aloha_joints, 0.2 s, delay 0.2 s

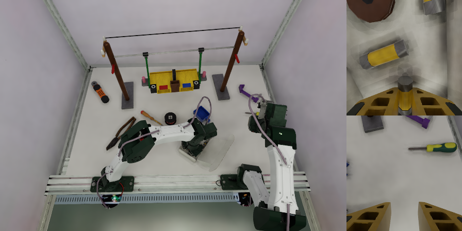R joints -10 45 55 -61 1 1, 210 -348 211, 61 -13 -78, -20 -98 1, 24. L joints -68 124 95 -61 0 -20, 151 -75 25, 0 0 -100, -75 -67 0, 11. Camera -172 10 950, 50 0 -87, -1 -100 -1
[-1.192, 2.161, 1.655, -1.066, -0.001, -0.352, 0.12, -0.177, 0.777, 0.951, -1.066, 0.020, 0.014, 0.26]

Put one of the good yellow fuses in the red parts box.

[-1.149, 2.022, 1.789, -1.332, 0.001, -0.452, 0.00, -0.182, 0.778, 0.962, -1.066, 0.006, 0.008, 0.26]
